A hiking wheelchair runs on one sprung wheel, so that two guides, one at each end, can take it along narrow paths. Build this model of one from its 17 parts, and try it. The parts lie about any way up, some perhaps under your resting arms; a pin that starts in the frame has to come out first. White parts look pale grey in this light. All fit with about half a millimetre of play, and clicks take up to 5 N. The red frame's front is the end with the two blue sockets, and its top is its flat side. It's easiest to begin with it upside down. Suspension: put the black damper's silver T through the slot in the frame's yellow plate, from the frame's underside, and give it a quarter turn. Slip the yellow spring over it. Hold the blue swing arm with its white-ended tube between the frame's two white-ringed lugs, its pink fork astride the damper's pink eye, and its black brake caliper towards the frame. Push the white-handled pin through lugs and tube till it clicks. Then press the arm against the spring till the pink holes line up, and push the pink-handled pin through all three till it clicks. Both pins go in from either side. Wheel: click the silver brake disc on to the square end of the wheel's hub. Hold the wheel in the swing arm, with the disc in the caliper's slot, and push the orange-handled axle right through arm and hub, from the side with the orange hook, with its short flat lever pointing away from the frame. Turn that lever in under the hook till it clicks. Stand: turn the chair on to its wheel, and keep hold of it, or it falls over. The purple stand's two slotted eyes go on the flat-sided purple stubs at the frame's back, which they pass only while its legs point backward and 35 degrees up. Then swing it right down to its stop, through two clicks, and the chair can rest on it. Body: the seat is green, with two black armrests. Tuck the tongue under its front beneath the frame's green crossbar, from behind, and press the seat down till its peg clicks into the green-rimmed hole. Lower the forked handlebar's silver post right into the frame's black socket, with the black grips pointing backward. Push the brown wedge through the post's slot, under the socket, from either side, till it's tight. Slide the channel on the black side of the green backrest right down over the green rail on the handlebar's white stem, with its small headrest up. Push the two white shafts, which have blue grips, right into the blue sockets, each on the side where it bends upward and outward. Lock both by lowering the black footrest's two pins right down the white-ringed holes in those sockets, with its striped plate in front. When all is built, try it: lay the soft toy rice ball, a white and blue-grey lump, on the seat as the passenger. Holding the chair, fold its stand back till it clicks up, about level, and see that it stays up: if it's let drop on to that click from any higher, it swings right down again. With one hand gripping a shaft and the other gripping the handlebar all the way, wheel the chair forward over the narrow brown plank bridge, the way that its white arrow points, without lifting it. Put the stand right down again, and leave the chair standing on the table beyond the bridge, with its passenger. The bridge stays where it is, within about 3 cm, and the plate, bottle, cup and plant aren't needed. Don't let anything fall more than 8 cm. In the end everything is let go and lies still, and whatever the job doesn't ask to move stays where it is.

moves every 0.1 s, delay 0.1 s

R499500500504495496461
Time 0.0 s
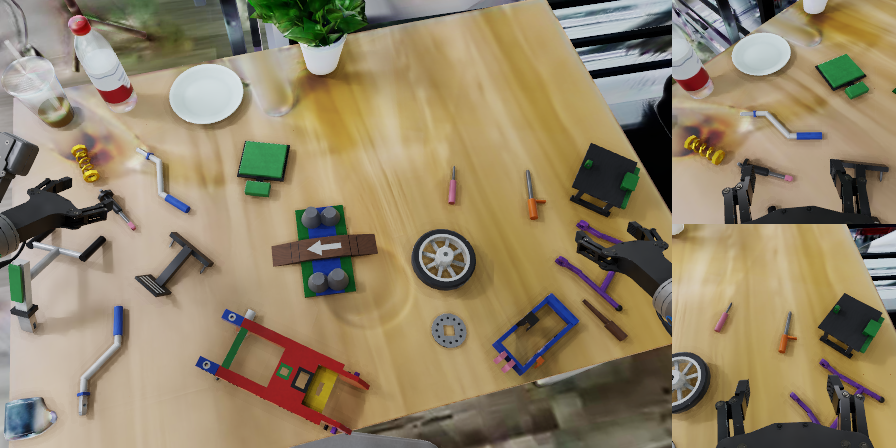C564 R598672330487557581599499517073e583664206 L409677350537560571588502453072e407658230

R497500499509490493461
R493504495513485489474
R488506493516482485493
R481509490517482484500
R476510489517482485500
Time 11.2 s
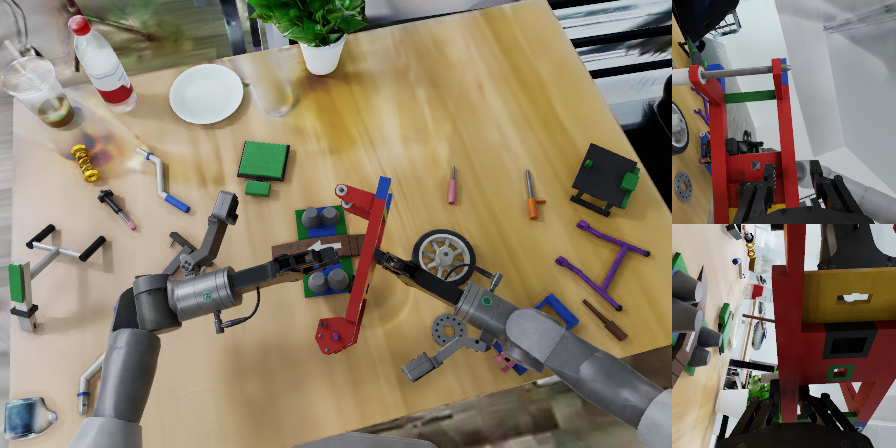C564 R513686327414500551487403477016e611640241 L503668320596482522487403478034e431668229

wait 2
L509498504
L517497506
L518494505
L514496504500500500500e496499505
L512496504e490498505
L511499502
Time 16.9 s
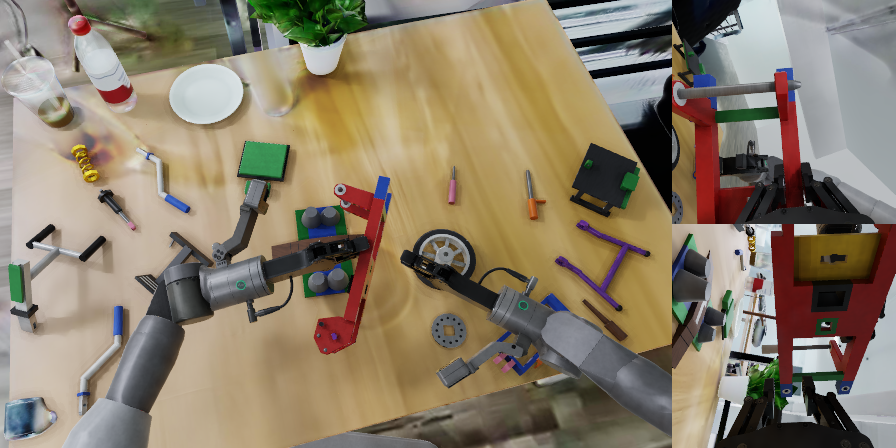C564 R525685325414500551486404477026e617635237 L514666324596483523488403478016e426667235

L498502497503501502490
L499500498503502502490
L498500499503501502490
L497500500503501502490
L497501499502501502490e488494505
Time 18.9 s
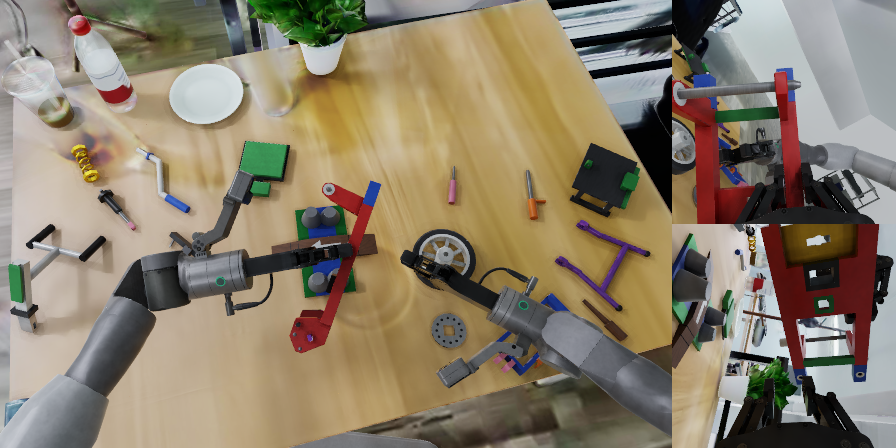C564 R526685325414500551486404477026e617635237 L509666321598489514495409458016e412659241

L496500499503501501490
L496500499503500501490
L496500499503500502490
L496500498503501502490
L496500499503501501490
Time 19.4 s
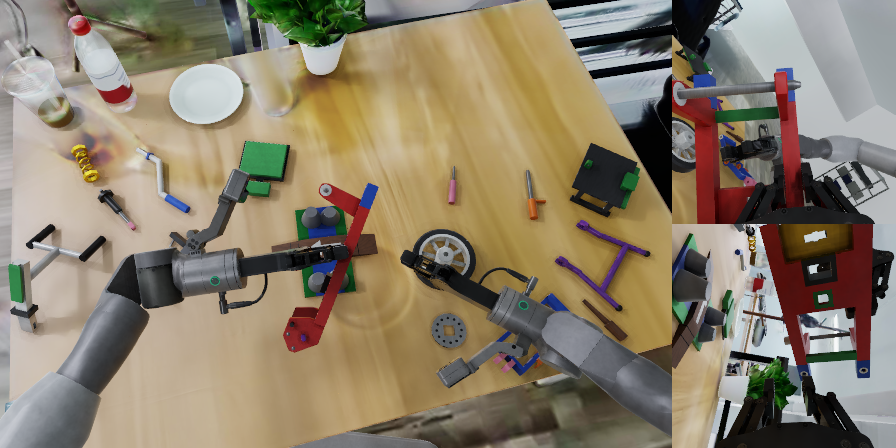C564 R526685325414500551486404477026e617635237 L507666320599491512497412453016e410658242

L494500499505501502490
L492501498506502503490
L491500497507502503490
L491500497508502503490
L489500496509503504490
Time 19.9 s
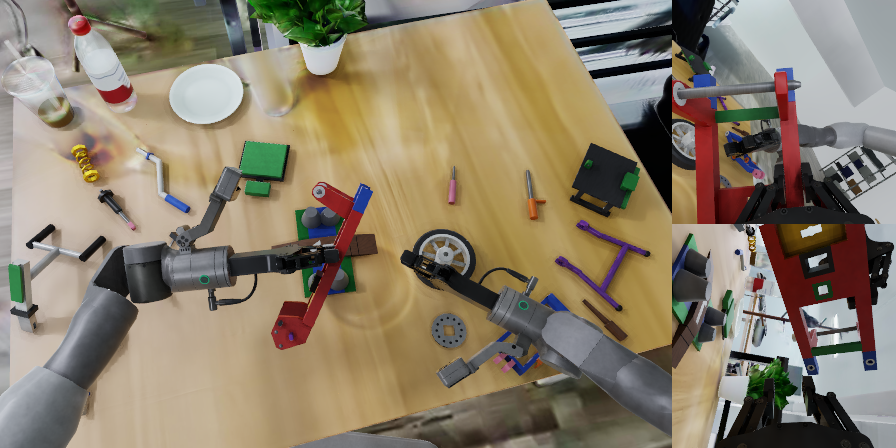C564 R526685325414500551486404477026e617635237 L504666319599493508499417444016e407655243

L488499496511504504490
L484500494514505505490
L481501493516505506490
L478502492518506506490
L477501491519508506490
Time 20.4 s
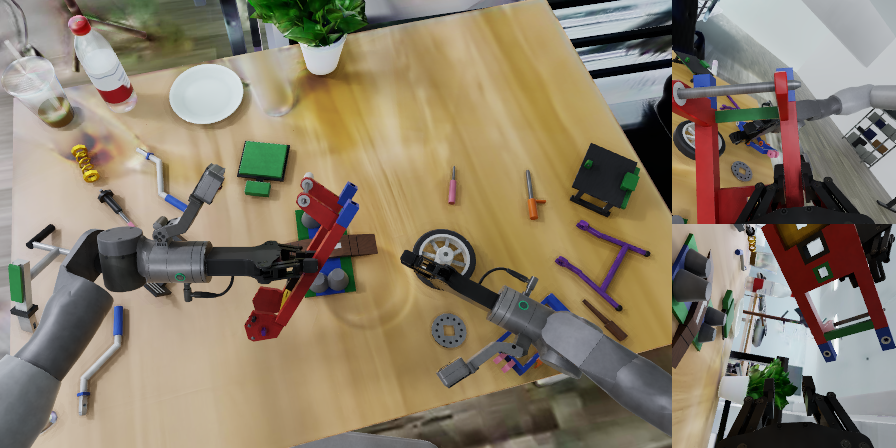C564 R526685325414500551486404477026e617635237 L496666316600500498499434425016e401649245

L476503492519508507490
L477503492519508507490
L478504492518509506490e485478508
L478505492518510506490e481470512
L478507492518511507490
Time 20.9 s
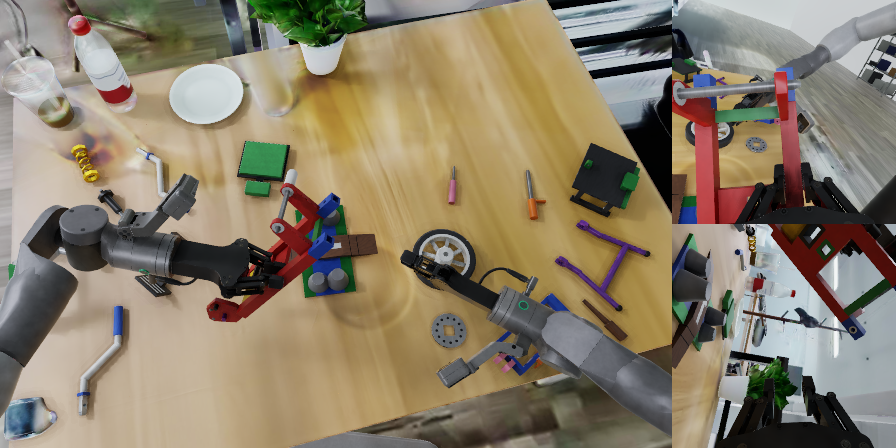C564 R526685325414500551486404477026e617635237 L485668311598513483489464407016e394640249

L479507492518511507490
L479509492517511507490
L480509492517512507490
L481511493517513507490
L483511495516513507490
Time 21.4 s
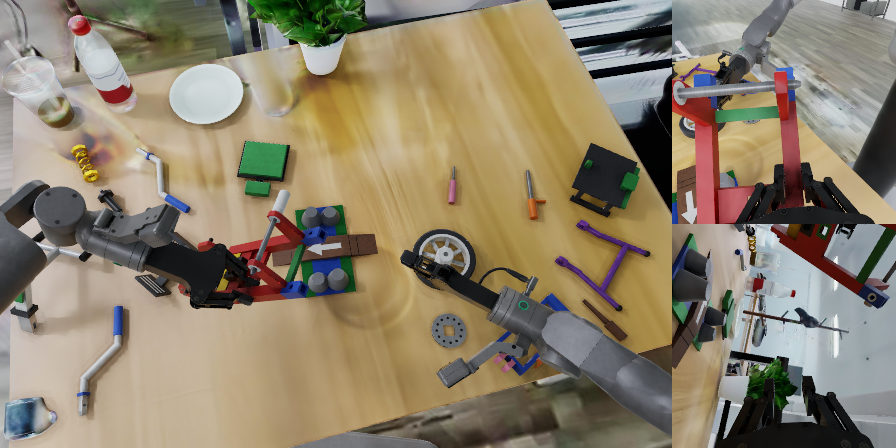C564 R526685325414500551486404477026e617635237 L475672306590531470470495405016e387621257

L484513495515514508490
L485513495515514508490
L487514496515514508490
L490514495514515508490
L493515495512515508490
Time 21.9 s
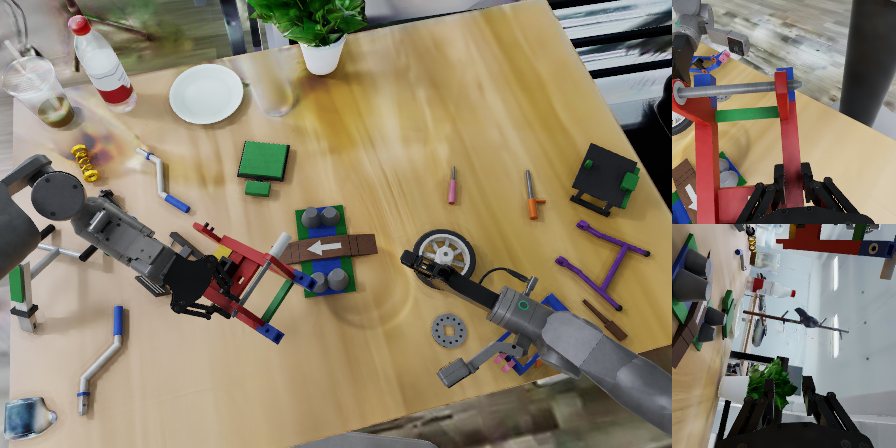C564 R526685325414500551486404477026e616635237 L467680302575553459445514418016e387612263

L494515496511515508490
R499500499505495497506 L495515497509514507490
R498500497510491494506 L496515497508513507490
R492498494516485490500 L497516498508513508490
R486499488519480487500 L499516498507513507490e509490515
